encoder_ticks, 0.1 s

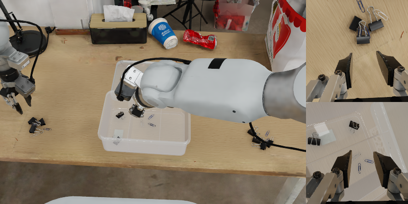R joints 56 79 -102 84 102 -34 0, 633 47 121, 47 23 -85, 84 -40 36, 34. L joints -37 -65 112 -23 -44 -35 79, 661 408 65, 0 0 -100, -90 44 0, 34. Camera 8 -15 865, 66 1 -75, 4 -100 1
2686,2943,889,3001,3205,1660,2053,34,1625,1304,3327,1781,1552,1648,2945,34

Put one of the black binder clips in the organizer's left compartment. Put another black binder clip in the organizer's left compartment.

2714,2914,842,2998,3104,1686,1931,35,1623,1306,3323,1777,1557,1650,2944,34
